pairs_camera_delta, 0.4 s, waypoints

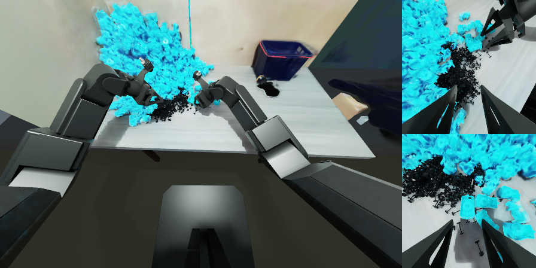R -11 -169 560, -56 2 83, 58 -71 40, 53. L -182 -154 468, 49 2 87, 64 67 -38, 44. Base. Camera 453, 1 -49 -87

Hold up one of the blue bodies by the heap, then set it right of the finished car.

R: position x=-17 y=-1 z=+17 rotation rx=-0.6 ry=+0.0 rz=-0.1 grip=-1 | L: position x=-2 y=+0 z=+2 rotation rx=-0.2 ry=-0.2 rz=-0.3 grip=-1 | base forward=+0 left=+0 turn_left=+0.0
